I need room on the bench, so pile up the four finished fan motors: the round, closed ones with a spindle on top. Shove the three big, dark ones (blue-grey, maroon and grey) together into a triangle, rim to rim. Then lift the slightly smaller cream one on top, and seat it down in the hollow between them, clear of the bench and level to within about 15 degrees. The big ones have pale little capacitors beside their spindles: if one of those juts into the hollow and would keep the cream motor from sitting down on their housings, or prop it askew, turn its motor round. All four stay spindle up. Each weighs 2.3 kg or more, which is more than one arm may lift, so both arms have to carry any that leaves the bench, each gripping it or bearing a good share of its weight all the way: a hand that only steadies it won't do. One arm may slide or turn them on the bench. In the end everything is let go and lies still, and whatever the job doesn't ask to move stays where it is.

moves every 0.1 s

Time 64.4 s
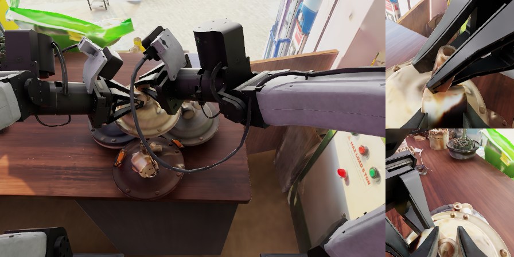C551 R473585349413531539540499592016 L473592344581542540549488413024

R500520498497500500490 L497520494496501501490
R500517498497501499490 L498518495496501501490
R500515498497501499490 L498516495497501501490
R501514498 L498515494497501501490
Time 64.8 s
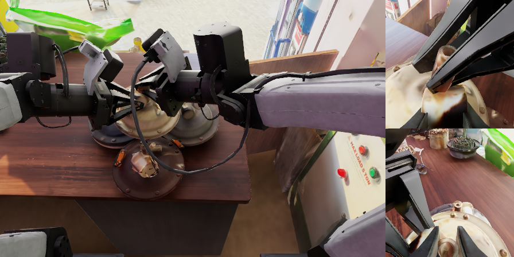C551 R473586349413531538540500592016 L473593345581542540549488413024

R501514498 L498515494497501501490
R501514498 L498515494497501501490
R500513498 L498514495
R501509500 L498510496
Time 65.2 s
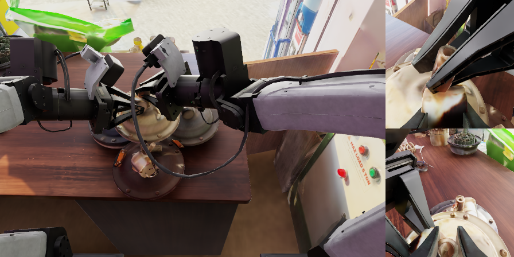C551 R473589348413532538540502591016 L473596343582543538548486414024

R501504501 L498505498
L499502499
hold
hold
R501502501 L501503501
